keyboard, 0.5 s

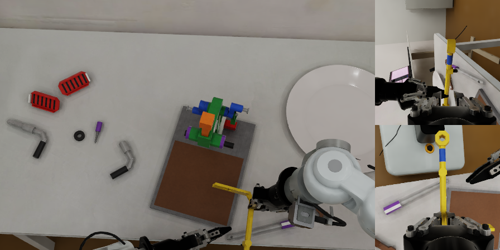R 148 1015 260, -31 95 6, -94 -31 16, 12. L 81 998 202, 88 29 37, -30 95 -2, 28. Camera 1092, 0 91 42, 100 0 0

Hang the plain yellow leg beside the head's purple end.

R> x12 L> d7 f5 s4 i3 e2 j1 x1
